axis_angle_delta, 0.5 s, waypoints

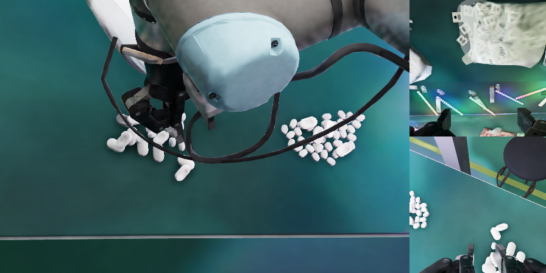R 318 -11 39, -27 -15 -95, -44 90 -1, 33. L 371 362 418, 47 0 -88, -1 100 0, 87. Camera 96 41 790, 27 -8 -96, 0 -100 9

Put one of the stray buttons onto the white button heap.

right position: -1.5 1.2 -1.0; rotation: -0.17 0.58 0.80 6.2; gripper: 3.2
